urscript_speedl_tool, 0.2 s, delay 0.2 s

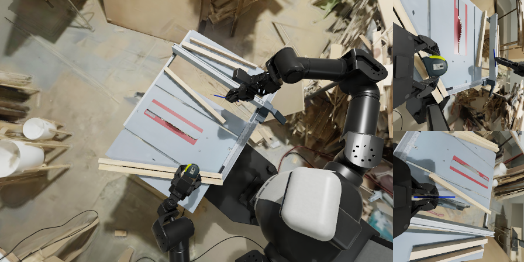R 157 924 315, -51 86 6, 25 8 97, 6. L -18 941 -48, 38 75 53, 82 0 -58, 66. Camera 1023, 0 99 15, 100 0 0

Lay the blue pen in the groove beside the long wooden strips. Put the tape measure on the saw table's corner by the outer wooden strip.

speedl(in_tool([0.051, -0.118, 0.049, 0.00, 0.00, 0.10]), a=5) # right
rq_move(255) # right
speedl(in_tool([-0.088, 0.053, -0.078, 0.20, 0.02, -0.25]), a=5) # left
rq_move(187) # left
